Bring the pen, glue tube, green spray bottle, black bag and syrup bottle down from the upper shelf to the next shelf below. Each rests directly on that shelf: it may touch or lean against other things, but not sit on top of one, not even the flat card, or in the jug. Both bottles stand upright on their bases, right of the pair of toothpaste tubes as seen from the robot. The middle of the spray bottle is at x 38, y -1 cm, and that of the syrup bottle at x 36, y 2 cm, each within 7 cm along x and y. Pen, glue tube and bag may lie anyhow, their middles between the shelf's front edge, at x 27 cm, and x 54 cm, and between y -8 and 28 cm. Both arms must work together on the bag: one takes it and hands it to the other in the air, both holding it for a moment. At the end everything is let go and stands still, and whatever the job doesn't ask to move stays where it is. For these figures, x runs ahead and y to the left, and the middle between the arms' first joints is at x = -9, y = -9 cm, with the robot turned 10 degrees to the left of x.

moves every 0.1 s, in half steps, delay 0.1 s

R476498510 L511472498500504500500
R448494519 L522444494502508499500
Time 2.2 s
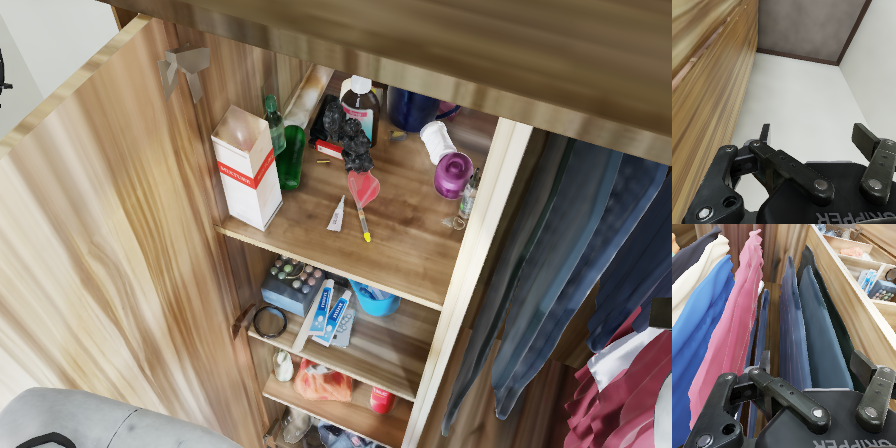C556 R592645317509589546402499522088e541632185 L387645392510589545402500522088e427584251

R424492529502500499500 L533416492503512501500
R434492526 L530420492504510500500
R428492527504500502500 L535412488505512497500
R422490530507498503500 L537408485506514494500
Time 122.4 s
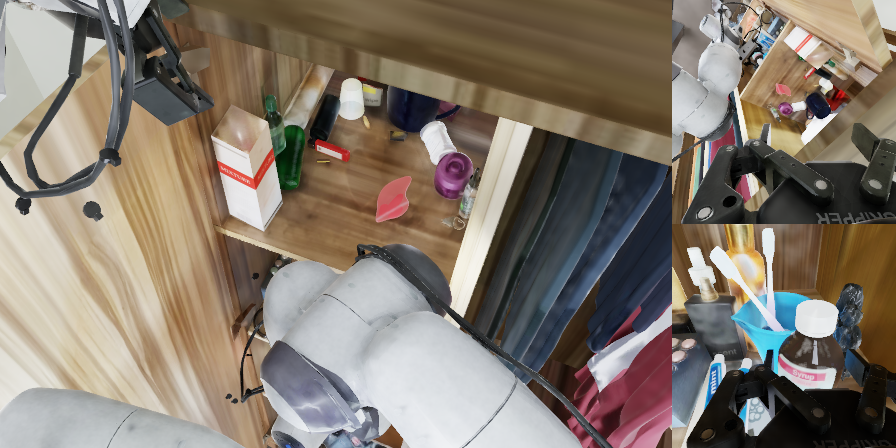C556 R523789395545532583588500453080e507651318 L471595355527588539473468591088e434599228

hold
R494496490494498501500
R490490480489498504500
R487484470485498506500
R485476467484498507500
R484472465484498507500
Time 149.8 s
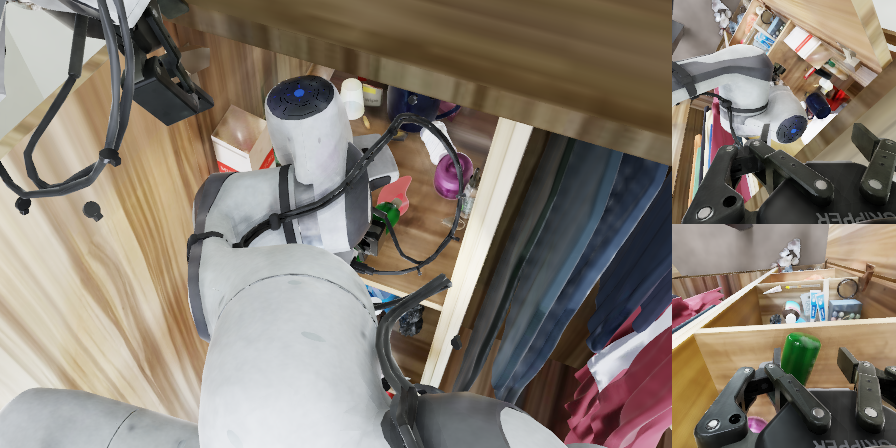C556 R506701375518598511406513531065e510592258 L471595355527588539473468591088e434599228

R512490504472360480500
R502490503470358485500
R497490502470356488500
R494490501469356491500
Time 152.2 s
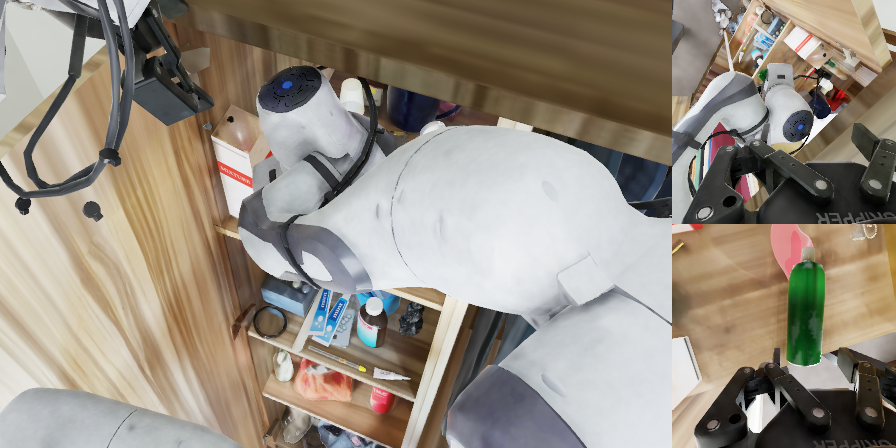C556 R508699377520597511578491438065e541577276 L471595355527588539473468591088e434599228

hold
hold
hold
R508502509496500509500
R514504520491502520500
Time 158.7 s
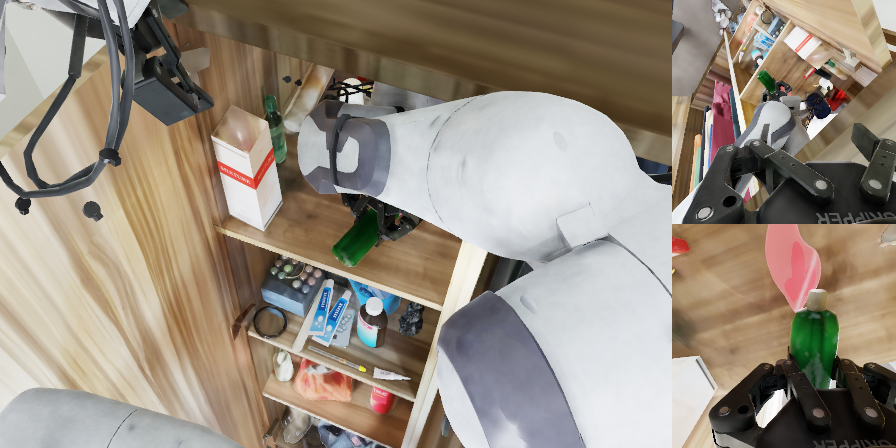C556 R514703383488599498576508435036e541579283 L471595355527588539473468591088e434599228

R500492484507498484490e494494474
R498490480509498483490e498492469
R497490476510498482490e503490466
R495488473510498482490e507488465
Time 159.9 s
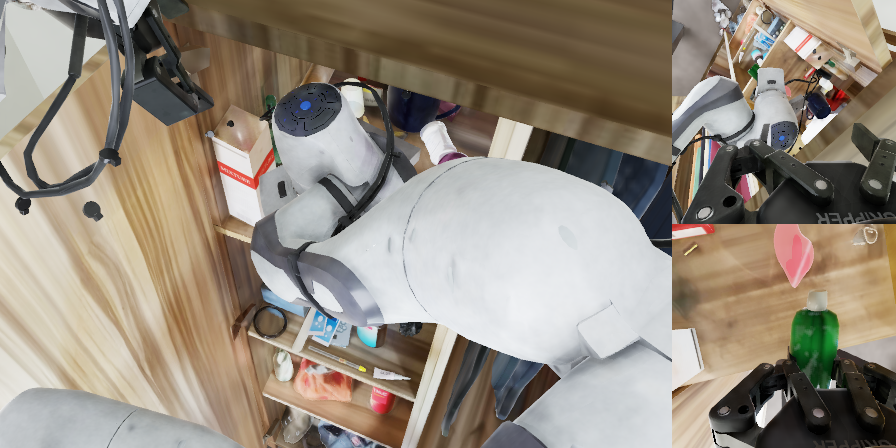C556 R507697373516596522582499443036e543575269 L471595355527588539473468591088e434599228

R467528445508488498490e539490503
R468532442508488498490e536492506
R469538440506488499490e532494511
R468542438506488499490e527496514
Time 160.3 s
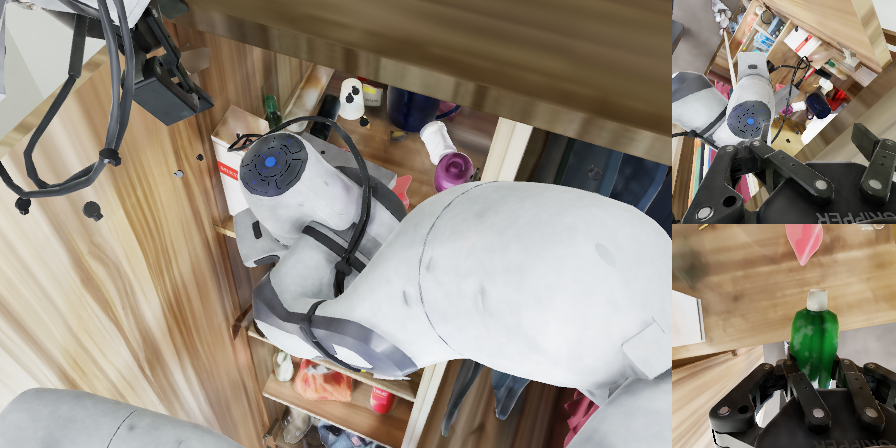C556 R502698367517594529585501448036e547574267 L471595355527588539473468591088e434599228

R469546437503486498490e521498516
R474548436503486498490e517498518
R477548437502486499490e513500518
R482548439502488499490e510500517
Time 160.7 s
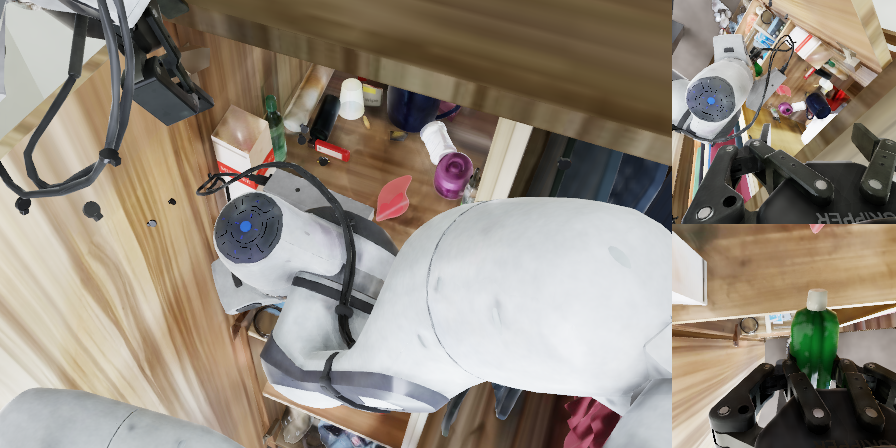C556 R495703359516592535589502455036e550573268 L471595355527588539473468591088e434599228

R486546441500488500490e507500516
R489544446500490500490e505500516
R495540452499492498490e502502515
R499536459499494498490e501502513
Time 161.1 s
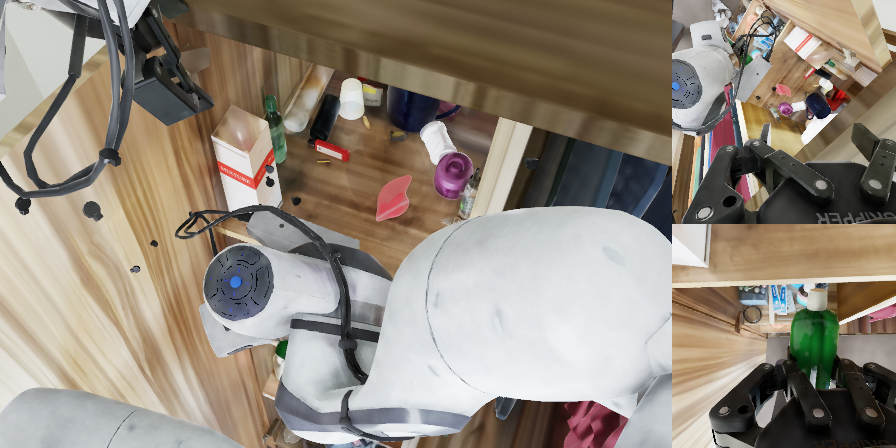C556 R491707351513592538592503461036e551573269 L471595355527588539473468591088e434599228

R501532467499494498490e500502512
R506526475e500502512
R510522485e501502509
R513518490
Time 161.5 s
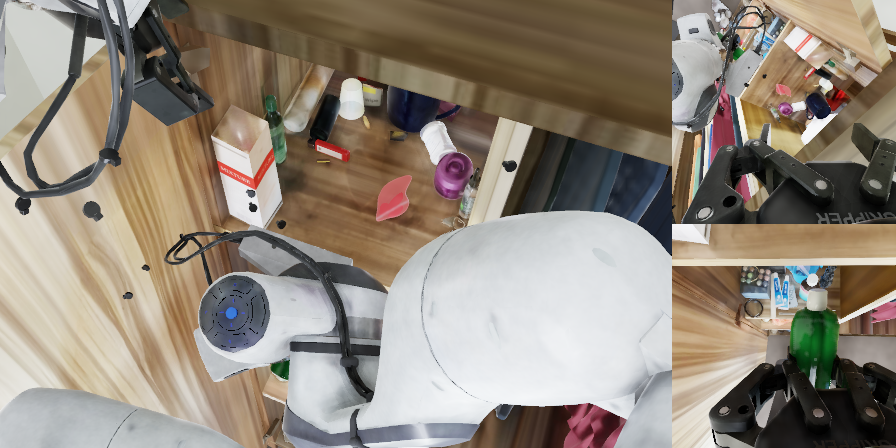C556 R490710347511591539593504464036e551573269 L471595355527588539473468591088e434599228

R512516493
R512516493
R512516493
R512514493
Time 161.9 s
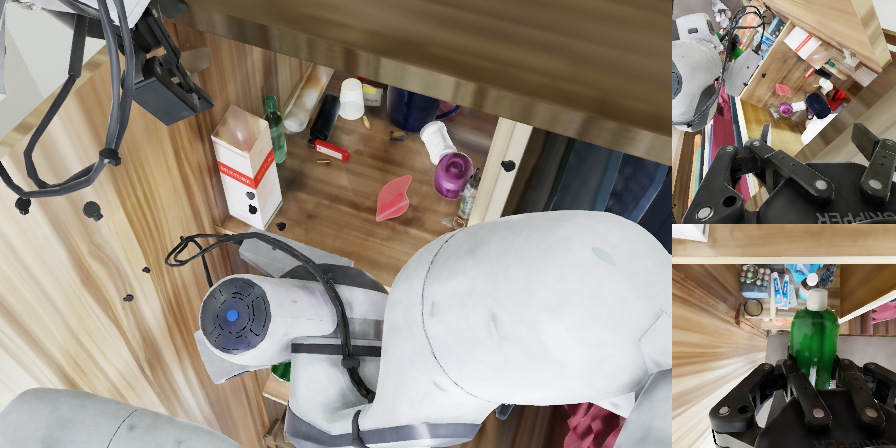C556 R490710347512591539593503464036e551573270 L471595355527588539473468591088e434599228

R508510493
R502506496
hold
hold
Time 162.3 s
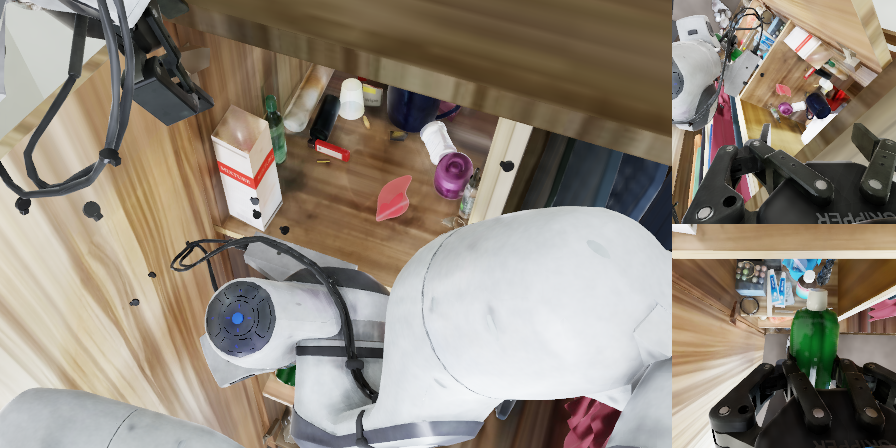C556 R491712346512592538593503464036e551573271 L471595355527588539473468591088e434599228

hold
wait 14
R513524511502502496490
R526550517507506491490
R537578522507510489490
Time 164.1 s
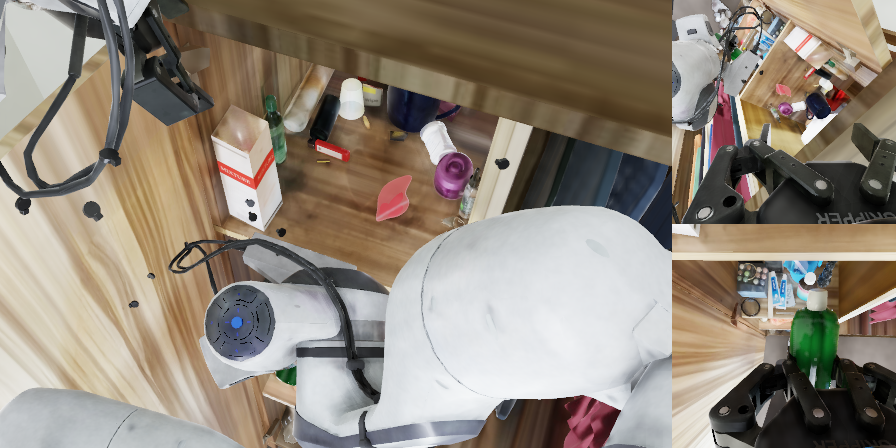C556 R492713347513590541593503464036e550574273 L471595355527588539473468591088e434599228

R529570518502508492490
R526578520499510491490
R527580526501510490490
R531582528504510491490
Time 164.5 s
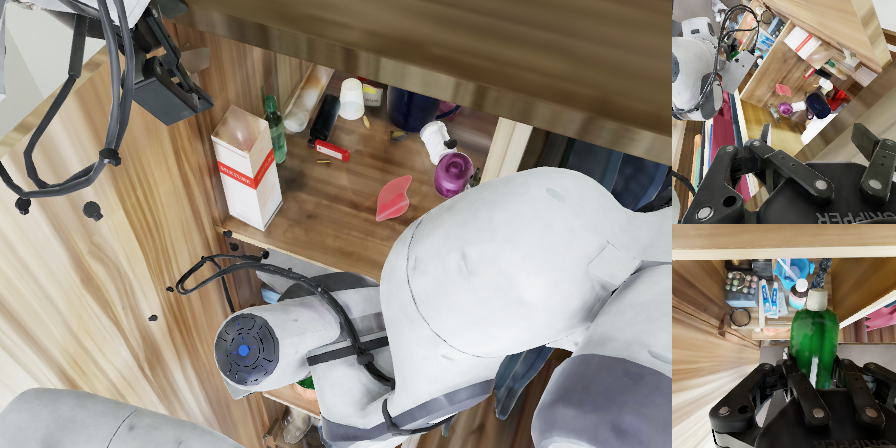C556 R498723349519588544592500460036e548577283 L471595355527588539473468591088e434599228

R532590527504510488490
R534596526504510488490
R533596524506510487490
R530596524506510487490
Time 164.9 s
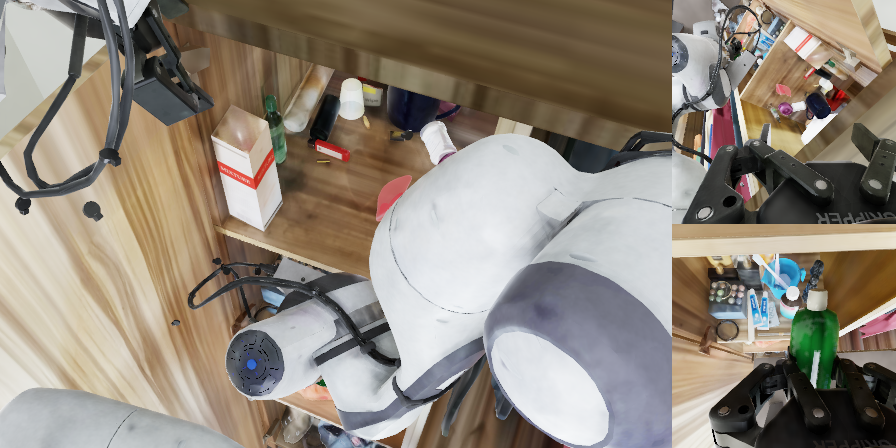C556 R503733353525585547590498456036e546582295 L471595355527588539473468591088e434599228

R531596521506510487490
R532598523508510486490
R521572516506508490490
R523572514504508488490
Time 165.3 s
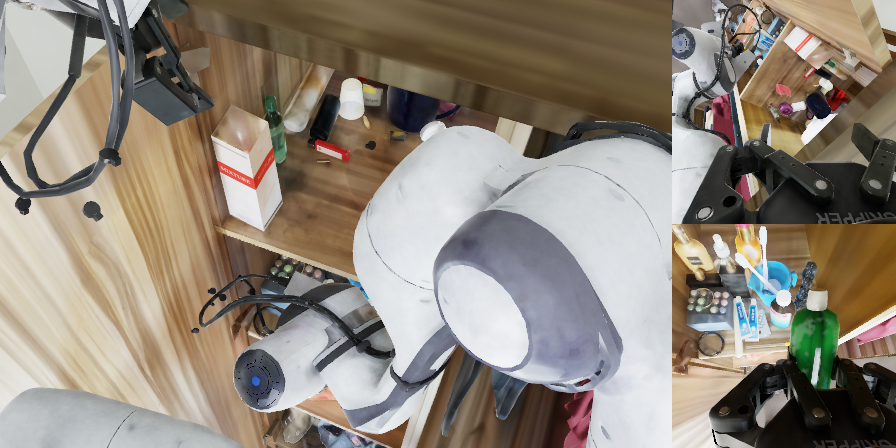C556 R509747358533581549587495451036e541592308 L471595355527588539473468591088e434599228

R526574517507508489490
R530574519509508488490
R536584518510508485490
R539592519511510484490
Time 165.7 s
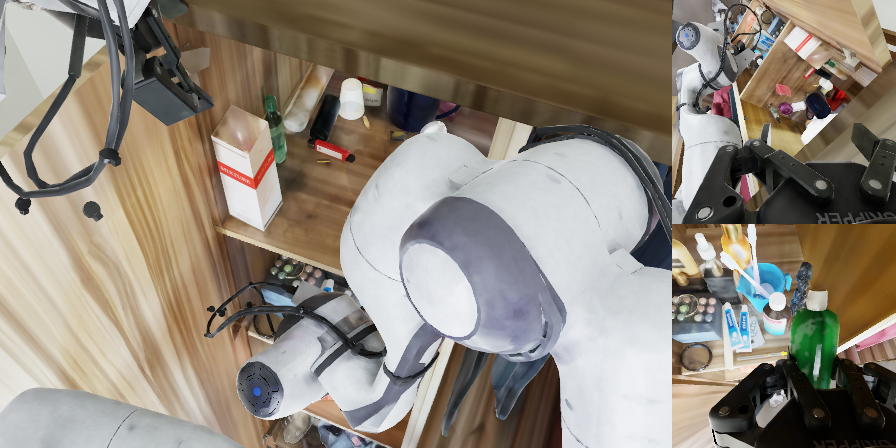C556 R513755361538577551585493448036e537599314 L471595355527588539473468591088e434599228

R529574513509506488490
R529576513511506487490
R534576517512508486490
R529558513511506487490
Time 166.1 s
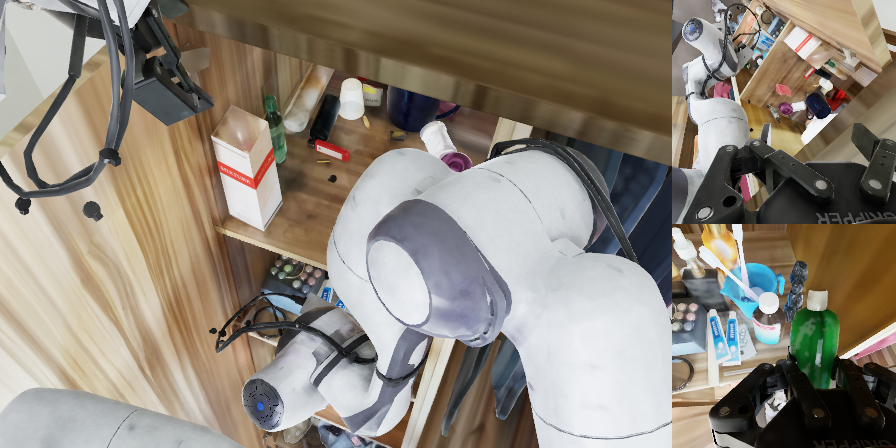C556 R518767365545571555582492443036e532611321 L471595355527588539473468591088e434599228

R533566516514506485490
R538572517518508483490
R535564516518506483490
R539568519524506478490
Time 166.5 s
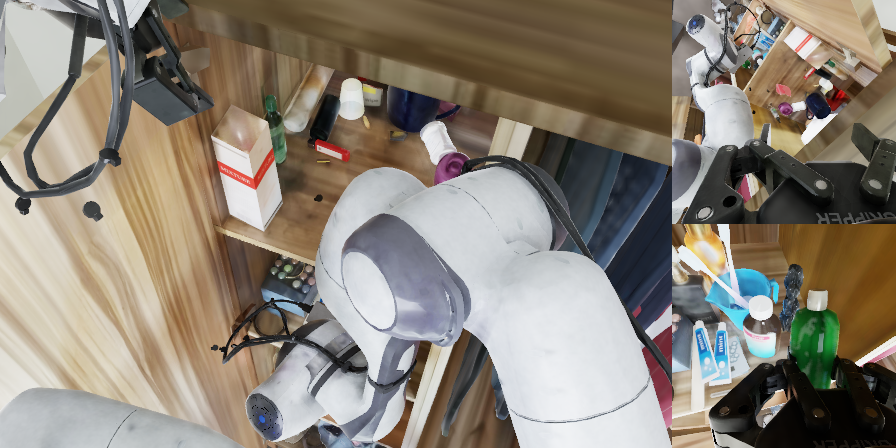C556 R523775369552562559579492439036e526622325 L471595355527588539473468591088e434599228

R543570521530506475490
R544556523537506473490
R540544520542504473490
R534528517544502472490
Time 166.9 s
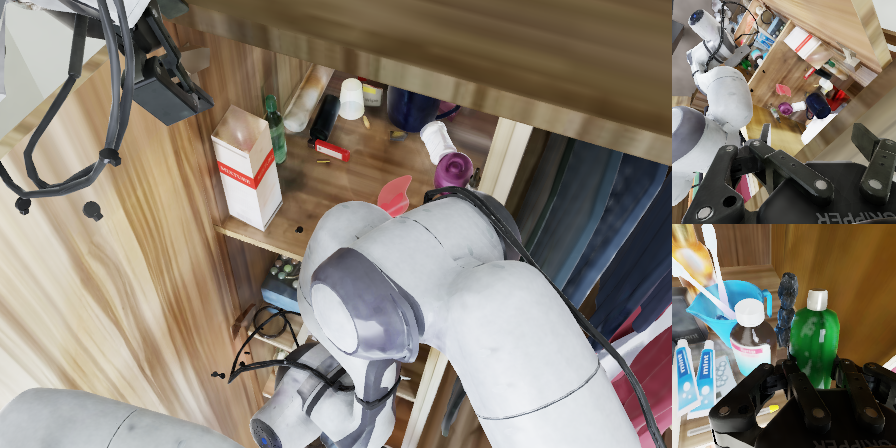C556 R529782374560545567576495436036e519636325 L471595355527588539473468591088e434599228

R532516514542500473490
R529510510538502475490
R532508507535504477490
R532514502527506479490
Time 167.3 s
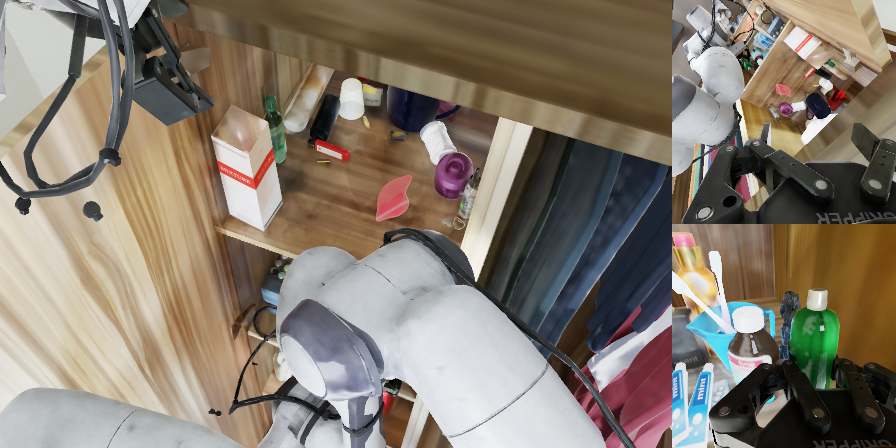C556 R531784379561522576578501437036e512650322 L471595355527588539473468591088e434599228

R533520497520508483490
R531518489512510486490
R527518484506510490490
R525516480502512492490
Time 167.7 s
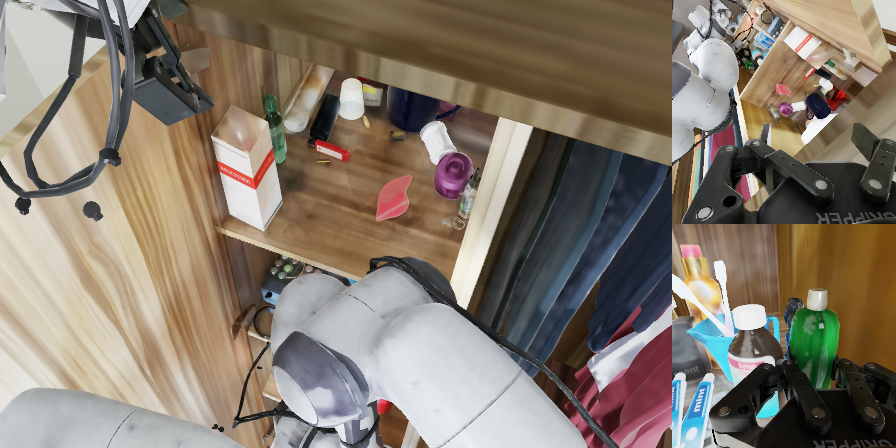C556 R532786381560513579579504439036e510659321 L471595355527588539473468591088e434599228

R524516478500512493490
R526512477499512491490
R525514476499510491490
R525516476499510491490
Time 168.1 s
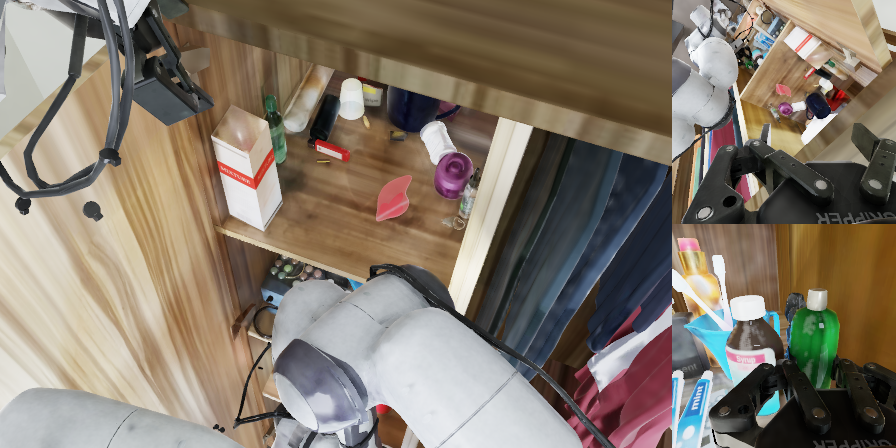C556 R532789382561512578579505438036e510663320 L471595355527588539473468591088e434599228

R524514474498510492490
R524508474498510492490
R524504474498510492490
R524500474498510492490
